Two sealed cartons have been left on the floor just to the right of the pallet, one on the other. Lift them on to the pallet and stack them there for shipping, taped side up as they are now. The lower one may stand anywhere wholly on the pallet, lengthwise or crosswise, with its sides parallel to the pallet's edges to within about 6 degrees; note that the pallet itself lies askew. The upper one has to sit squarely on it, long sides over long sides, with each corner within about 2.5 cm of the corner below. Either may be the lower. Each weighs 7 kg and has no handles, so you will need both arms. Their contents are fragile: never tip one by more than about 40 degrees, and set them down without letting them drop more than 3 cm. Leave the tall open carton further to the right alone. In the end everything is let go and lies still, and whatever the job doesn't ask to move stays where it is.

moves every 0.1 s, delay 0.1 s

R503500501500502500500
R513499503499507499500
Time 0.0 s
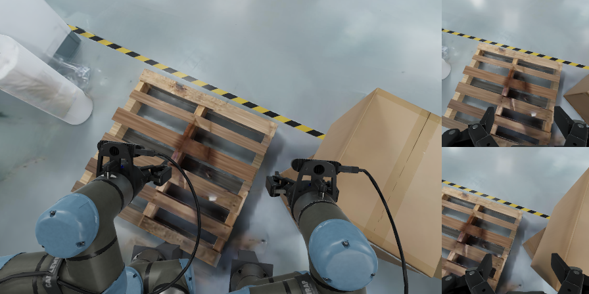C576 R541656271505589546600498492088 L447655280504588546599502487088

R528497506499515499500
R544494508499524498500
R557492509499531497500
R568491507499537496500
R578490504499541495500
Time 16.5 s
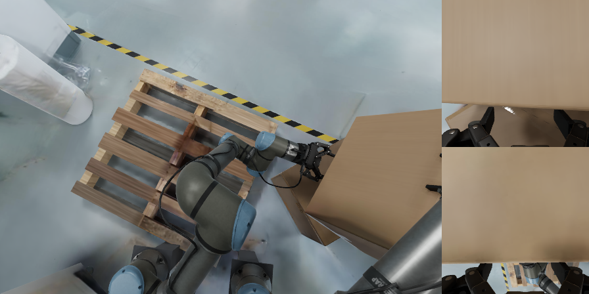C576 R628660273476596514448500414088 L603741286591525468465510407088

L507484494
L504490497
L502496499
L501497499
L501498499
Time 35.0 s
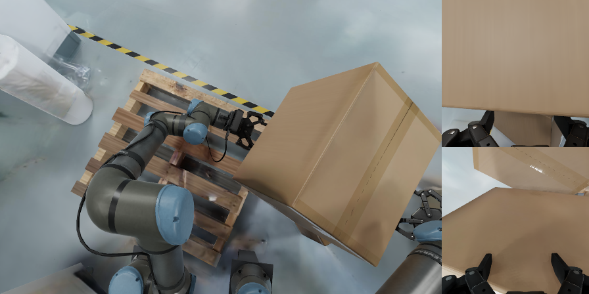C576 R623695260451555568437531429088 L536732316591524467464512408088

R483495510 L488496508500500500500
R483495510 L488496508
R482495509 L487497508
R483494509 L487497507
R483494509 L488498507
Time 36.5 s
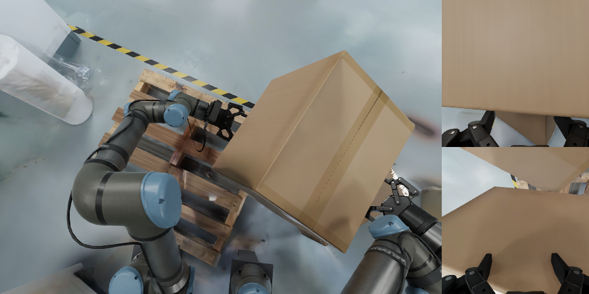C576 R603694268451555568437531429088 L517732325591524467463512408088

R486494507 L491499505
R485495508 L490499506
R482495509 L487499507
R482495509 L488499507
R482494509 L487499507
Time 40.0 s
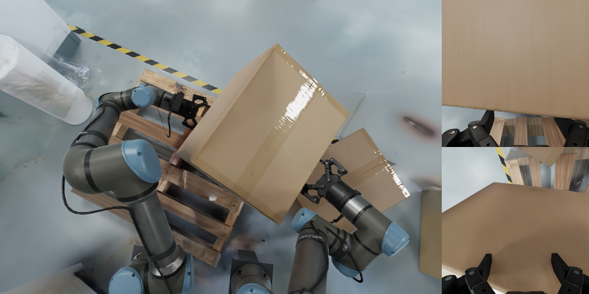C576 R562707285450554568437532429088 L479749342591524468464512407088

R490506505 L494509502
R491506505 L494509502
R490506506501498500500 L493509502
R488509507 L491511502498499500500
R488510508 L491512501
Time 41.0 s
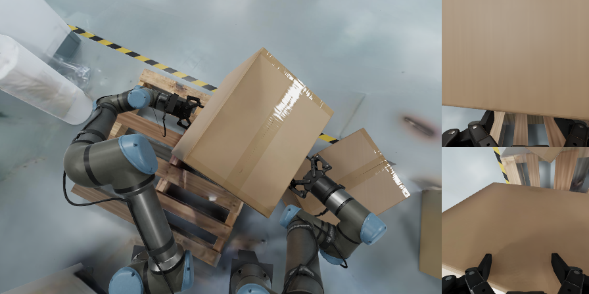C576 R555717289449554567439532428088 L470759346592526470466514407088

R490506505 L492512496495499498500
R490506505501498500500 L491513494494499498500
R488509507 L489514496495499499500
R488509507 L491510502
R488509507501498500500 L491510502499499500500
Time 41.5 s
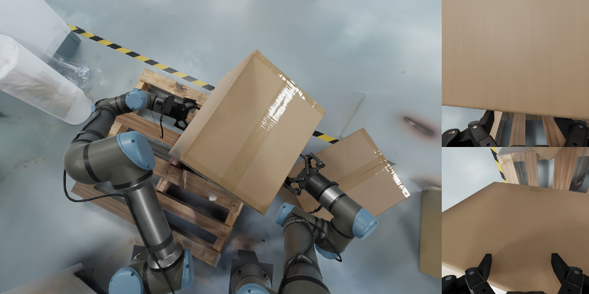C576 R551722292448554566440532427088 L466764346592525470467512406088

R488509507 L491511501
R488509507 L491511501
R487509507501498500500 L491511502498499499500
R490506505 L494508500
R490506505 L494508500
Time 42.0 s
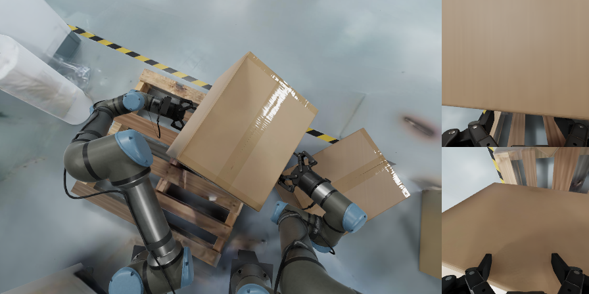C576 R547728294447555565441532426088 L461769348593525472468512406088

R490507506502498501500 L493509501499499500500
R488509508 L491511501
R488509507 L491512501499499500500
R487507508501498500500 L491511501498499499500
R488509507 L491511501
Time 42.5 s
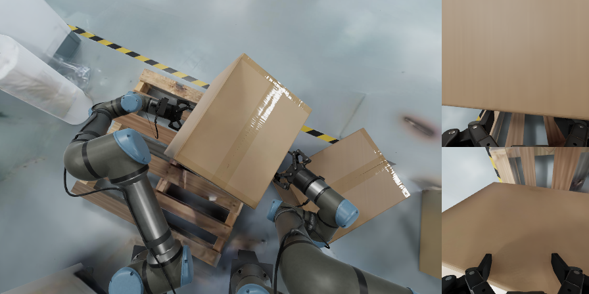C576 R543732297446554565442531425088 L456774349593525473469512406088

R488508508 L491511501
R488509508501498500500 L491511502498499499500
R490505506 L494508500
R491506506 L494508500
R490506506 L494509500498499500500
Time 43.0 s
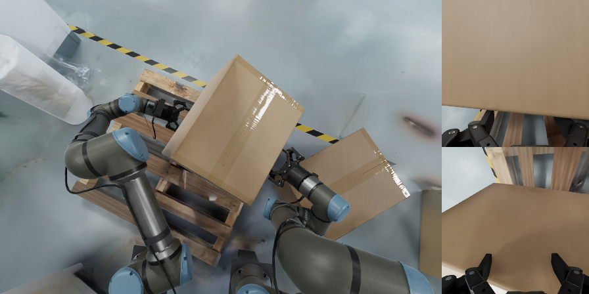C576 R539737299446555563443531424088 L452779351593524474471512405088

R488509508502498500500 L491511501
R487508508502497500500 L491511501
R488509508502497500500 L491511502498499499500
R488508507 L492511501
R488508507 L492511501
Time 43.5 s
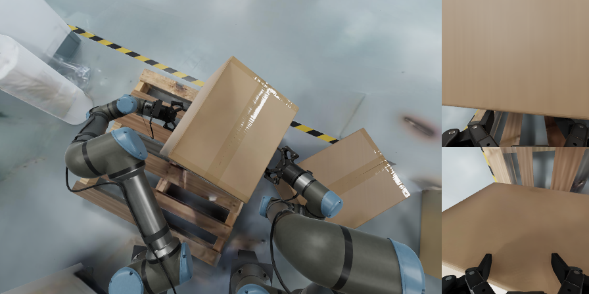C576 R535743302444555563444532423088 L447784352594525475472512405088

R488508507 L492511501499499499500
R490506506 L494508500
R490506506501498500500 L494508500
R489506507 L493509501498499500500
R488508507 L491511501
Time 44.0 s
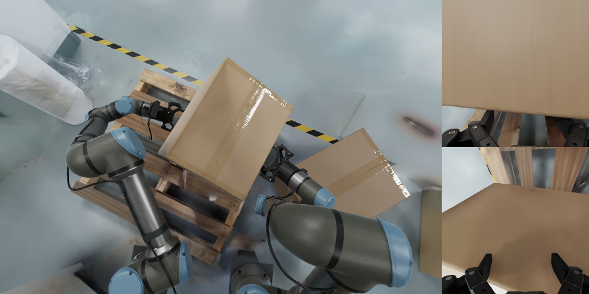C576 R532747304444555562445531423088 L443789354594525477473512404088

R488508507502498501500 L492511500
R488509507 L492511501
R490505506 L494508500498499499500
R493506503 L498510498
R497509502 L501511497
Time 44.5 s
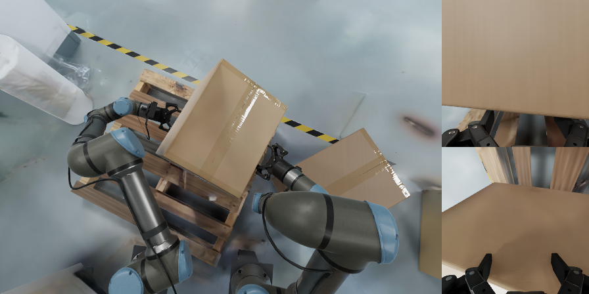C576 R528752307443554562445531422088 L438794355594525477474511404088

R497513501 L502515498
R497512501500499500500 L502514498
R497510501 L502512498
R497509501 L502511498
R497508501 L502510498
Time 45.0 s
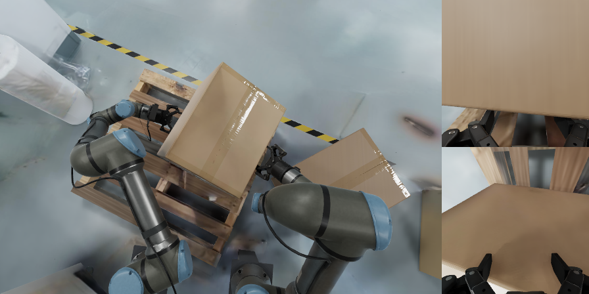C576 R528759307443555561445531422088 L438800355594525478474511404088

R496505501 L502509498
R497502500500500499500 L500508499
R498498499498501497500 L499508499
R499495499497501497500 L499509499
R499495500498501497500 L498508498
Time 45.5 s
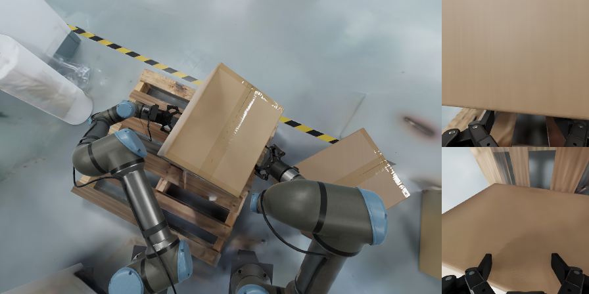C576 R527760307444555561446532422088 L437803355594525478475511404088

R499496500498501498500 L498507498
R499497500498501498500 L498506498
R499498500498501498500 L498506498
R498499500 L498505498
R498499500499501498500 L499506498
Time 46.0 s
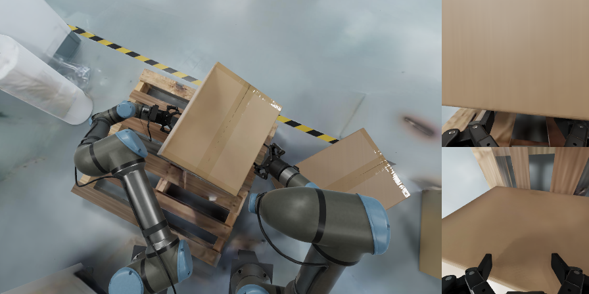C576 R527758308447560561446531422088 L436805356594524478474511404088

R499499500 L499505498
R499499500498500498500 L500505498
R499499500 L500504498
R498499500498500499500 L500504498
R498500500499501499500 L499504498
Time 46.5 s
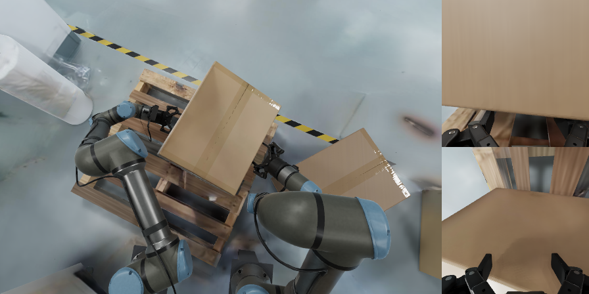C576 R527757308449562560446531422088 L436806356594524478475511404088

L499504498
R499499500499501498500 L499504498
L500504498
R499499500 L500505498
R499500500499500499500 L500504498
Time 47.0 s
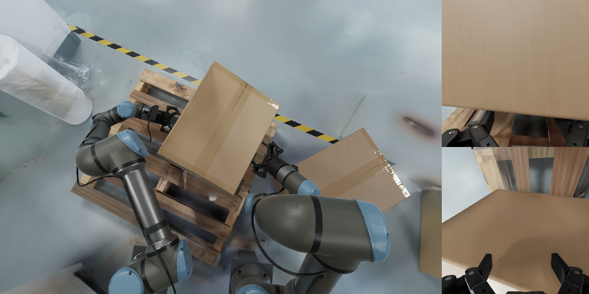C576 R526757309451564560446531422088 L435808356594524478474511404088

R498500500 L500504498
L500503498
L500503498
R499501500 L501502498
R499502500 L501502498
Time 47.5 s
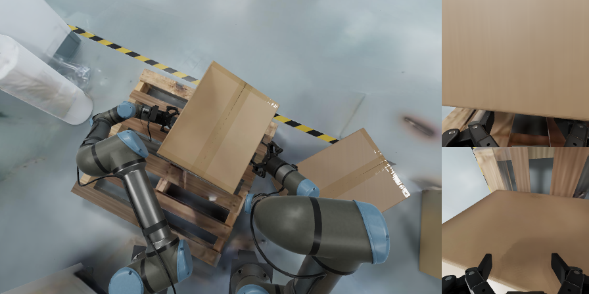C576 R526756309452565559446531422088 L435808356594524478474511404088

R499502501 L501502498
R500500500 L500500500
R500500500
L500501500
L500503499
L500504498
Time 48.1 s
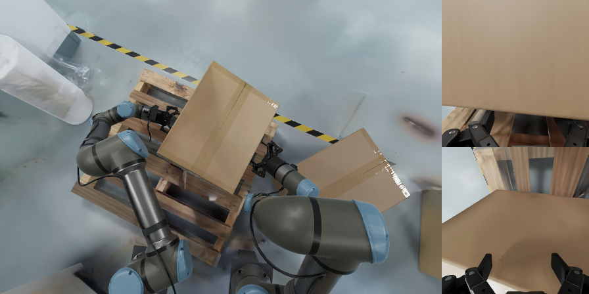C576 R526756309452565559446531422088 L435808357594524477474510404087

L500504498
L500504498
L500504498
L500504498
L500505498
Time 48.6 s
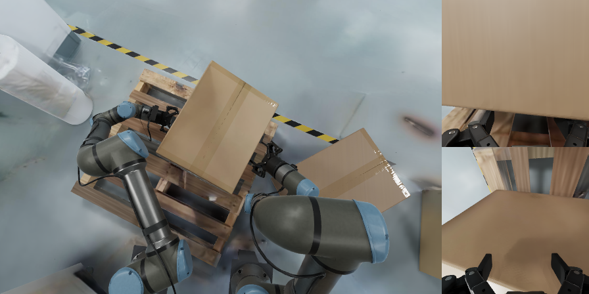C576 R526757309452565559446531422088 L435809357594524478474511404088

L500505498
L500504498
L500504498
L500504498
L500504497
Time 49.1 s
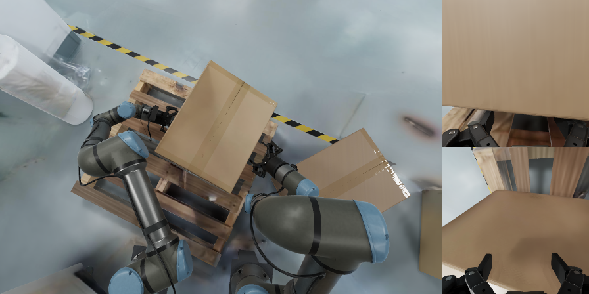C576 R526757309452565559446531422088 L434811357594524478475511404088

L500502497
L500502497
L500501497
L500501497
L501501497
L500501497
L500501497
L497506499501502504500
L494511501502503508500
L492514502503504510500
L492513502502504510500
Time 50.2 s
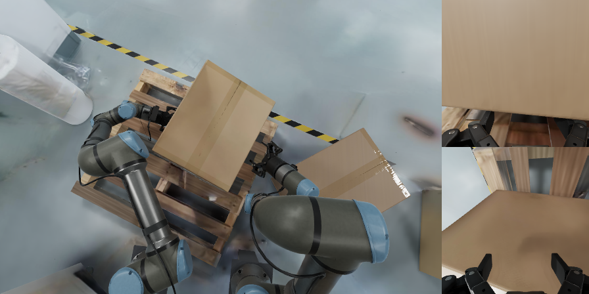C576 R526757309452565559446531422088 L433814358592531476472511405088

L495508501502503506500
L495508501501502507500
L495509502502503507500
L493513503502503511500
L493512503502504510500
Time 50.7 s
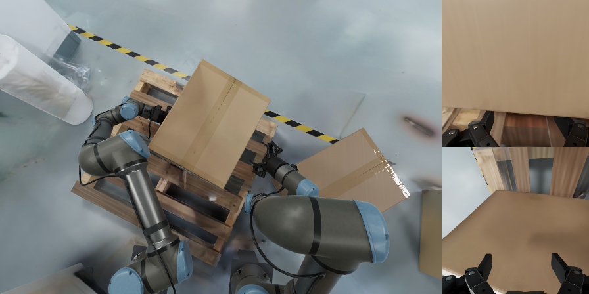C576 R526757309452565559446531422088 L430819358586542473466510406087

L500500500500500500500
L500500500
L504497500499498494500
L506493496498498494500
L509493496498498492500
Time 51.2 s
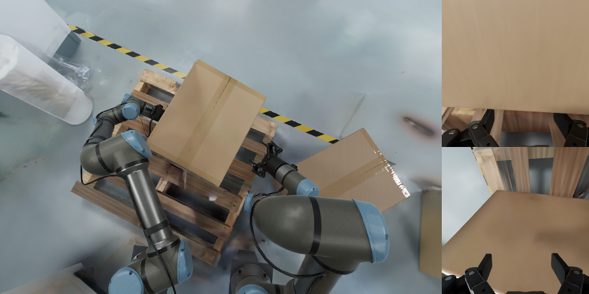C576 R526757309452565559446531422088 L428823360582550472463509408087

L508496496497498491500
L511495495496497489500
L511497493495497488500
L511496494494496488500
L512496494493496487500
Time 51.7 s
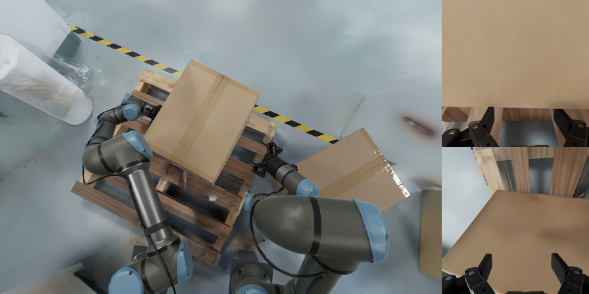C576 R526757309452565559446531422088 L425828362579555473461511409087

L510498493493496485500
L510497492493496486500
L508498491496499495500
L510496490494497490500
L505500493
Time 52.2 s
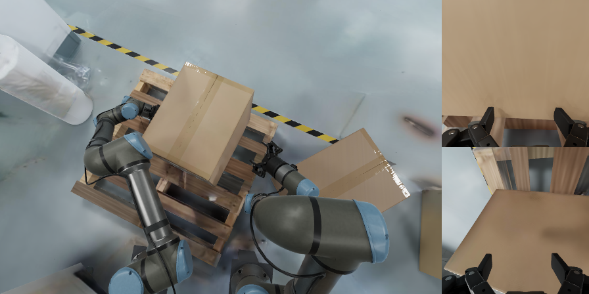C576 R526757309452565559446531422088 L427827362586545474466511407088

L503502496
L503502496
L503503496
L503503496
L503503496
L495497500
L487491504
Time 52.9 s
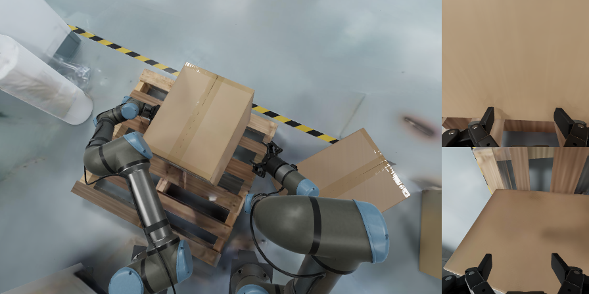C576 R526757309452565559446531422088 L427826362586544473465511407088

L487470503499500502500
L491455500500501504500
L496440499500501506500
L496439501500502506500
L497439499500501507500
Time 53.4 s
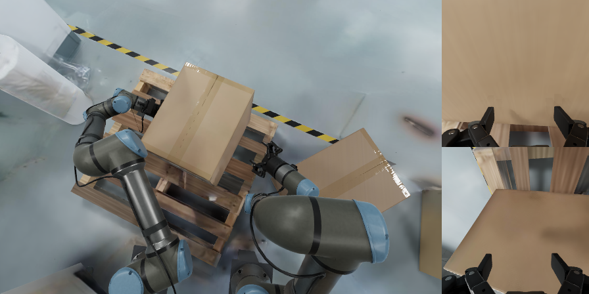C576 R526757309452565559446531422088 L423808364583548473464509407088

L497439499500501507500
L497439499501501507500
L497440500500501506500
L497440500500501506500
L497440500500501506500
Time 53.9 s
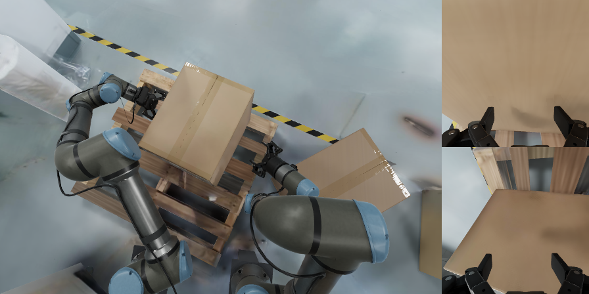C576 R526757309452565559446531422088 L421779364577557472462506408088

L496439499500502506500
L496439499500502506500
L497440499500501506500
L498440500501501507500
L504440496501501507500
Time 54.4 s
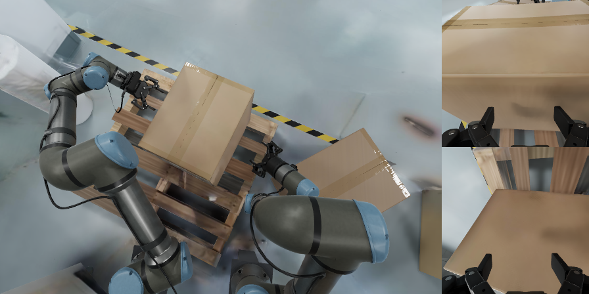C576 R526757309452565559446531422088 L420750365571565471460503409088

L510441494500501507500
L525450485500501506500
L535459480500501506500
L527478484500501504500
L511492493
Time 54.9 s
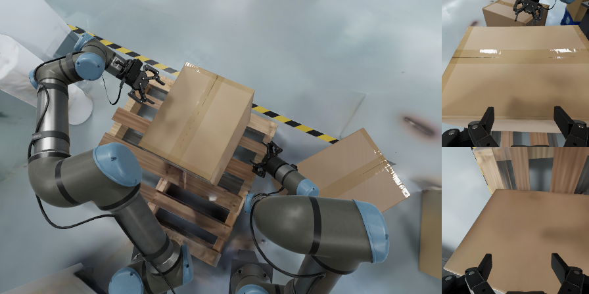C576 R526757309452565559446531422088 L427728361564572471458501409088

L499503499
L499504498
L499504498
L500503499
L500503499
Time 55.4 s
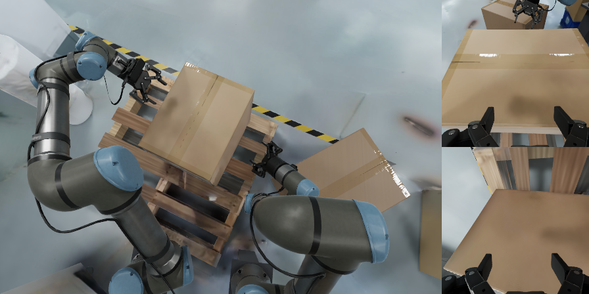C576 R526757309452565559446531422088 L430725360562573471458500409088

L500503499
L499502499
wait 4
R501501501
R504505503497502500500
R508510506494504499500
R513515508490506498500
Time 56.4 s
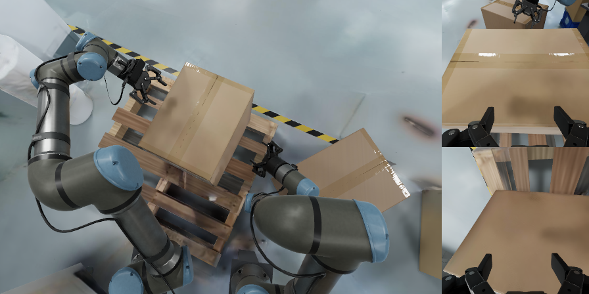C576 R526758309453566558445530422088 L430726359562572471458500409088

R516518510488508497500
R520520510485509497500
R523522510483511496500
R526522507481511495500
R528521504480512494500
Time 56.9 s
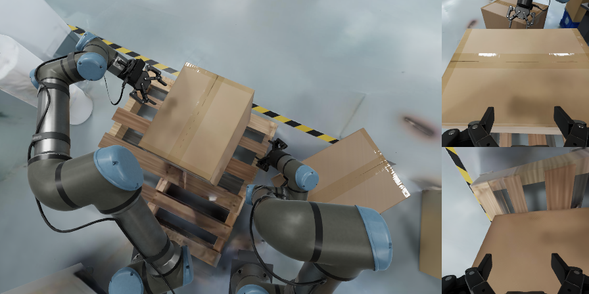C576 R535768313464581547436515425088 L430726359562572471458500409088

R529518500479512493500
R530515497479513492500
R530511492479512490500
R530506489480511490500
R530500486480510490500
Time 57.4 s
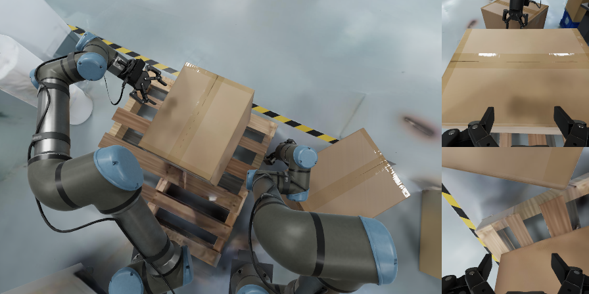C576 R549776312483596522423501437088 L430726359562572471458500409088

R529496484481510490500
R528491483482509489500
R525488483484507489500
R522486484486505490500
R519486485489504492500
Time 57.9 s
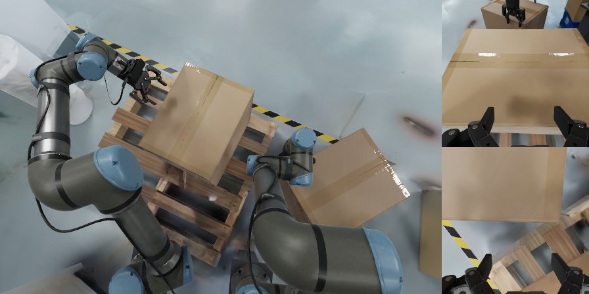C576 R562773304502600494414498448088 L430726359562572471458500409088

R516486488491504493500
R511488491493503495500
R507492495496502497500
R502496499
R501498501
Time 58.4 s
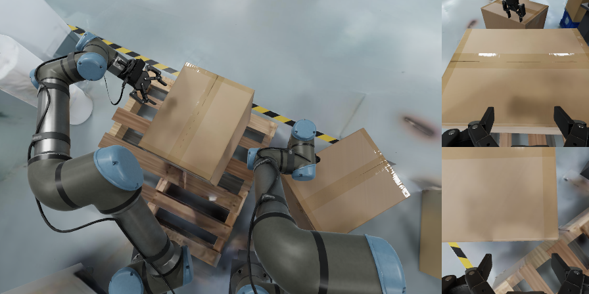C576 R568769299510598482412500452088 L430726359562572471458500409088

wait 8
R500506500499500499500
R500512499
R500517499498500499500
R500518498
R500518498498500499500
R499517498
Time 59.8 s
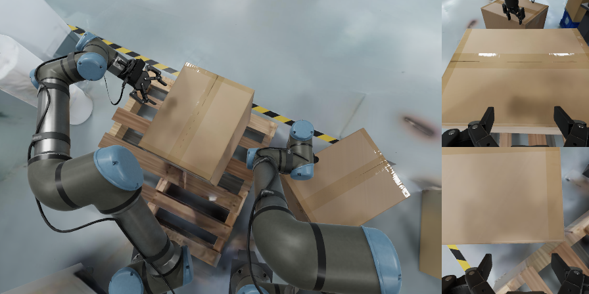C576 R568774299511597480412500453088 L430726359562572471458500409088

R499517497497500499500
R500518497496500499500
R500518498496500498500
R500518498497500498500
R500517498497500498500
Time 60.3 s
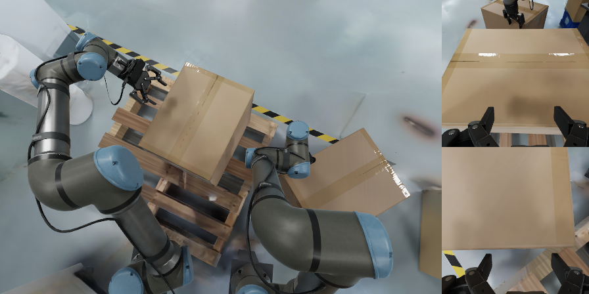C576 R569781298513596476412500453088 L430726359562572471458500409088

R500518498496500499500
R501514496
R503511493
R504505491500499500500
R503503490
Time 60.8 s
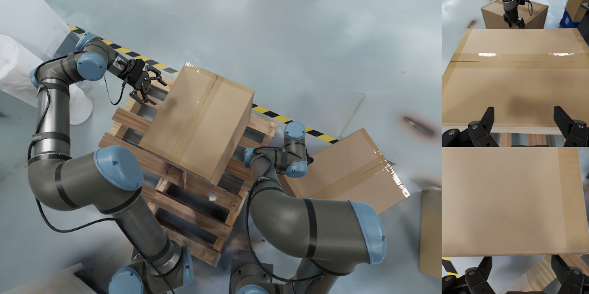C576 R569787297514595473412500452088 L430726359562572471458500409088

R502501490500498500500
R502500491
R503500487499497500500
R504500484499497499500
R506501481499496499500
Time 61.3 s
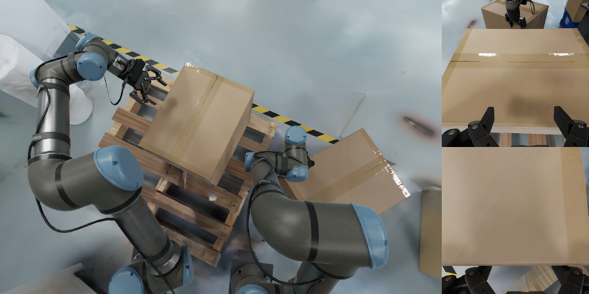C576 R570787293515595474413500450088 L430726359562572471458500409088

R500500500500500500500
R500500500
R498500508
R500500505
R499502499
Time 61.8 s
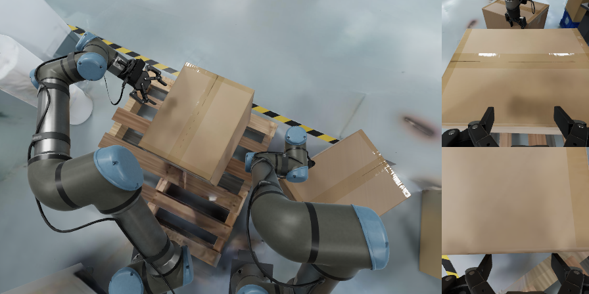C576 R570786294515596475414500449088 L430726359562572471458500409088

R499502499
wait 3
R503502497
R506504494498499499500
R506504491
R503504491
R500503490499499500500
R499502489
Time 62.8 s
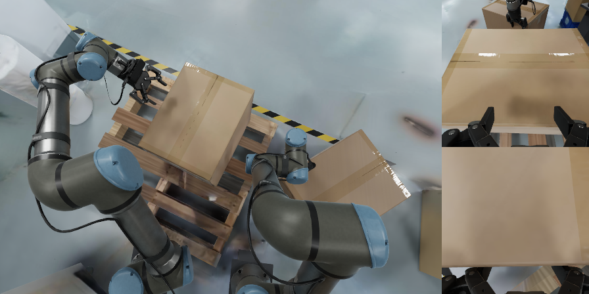C576 R572788291516595473414500448088 L430726359562572471458500409088

R498501485498498500500
R498501482498497500500
R498500480498496500500
R499500480499496500500
R499500480499496499500
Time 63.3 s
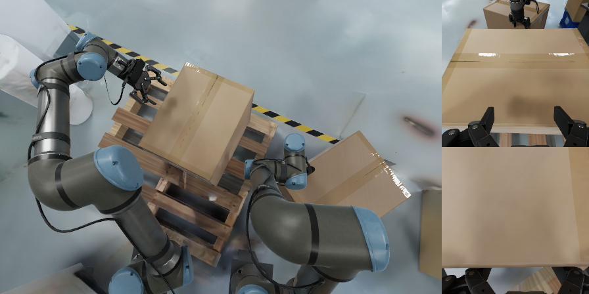C576 R570789287517595473416499445088 L430726359562572471458500409088

R498500471499495500500
R498500470500494500500
R500502484
R499501470499495500500
R501500481499496499500
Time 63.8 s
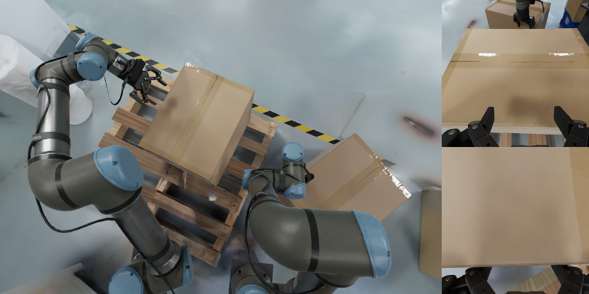C576 R569789280518595474419499441088 L430726359562572471458500409088

R500499471499494499500
R501499482499496499500
R499499468499494499500
R501501480499496500500
R500499468499494500500
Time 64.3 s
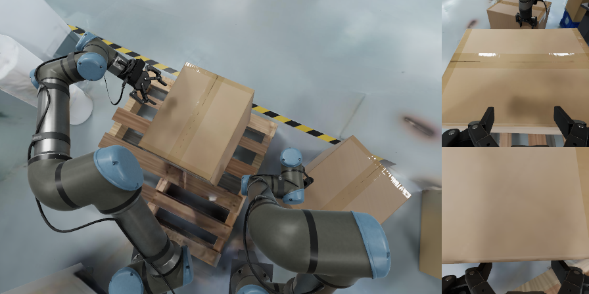C576 R569790273520595475423499437088 L430726359562572471458500409088

R502500480499496500500
R501499466499493500500
R502501481499496499500
R502500468499494499500
R500500500500500500500
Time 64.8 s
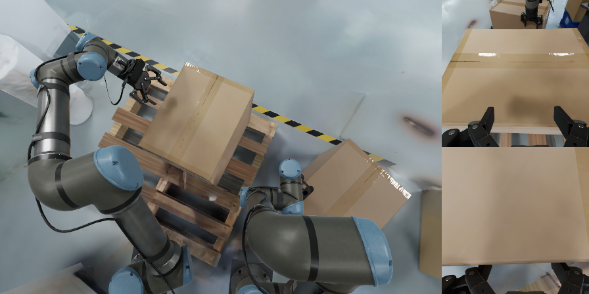C576 R568790266521595476426499432088 L430726359562572471458500409088

R500500500
R499501508
R499501497
hold
hold
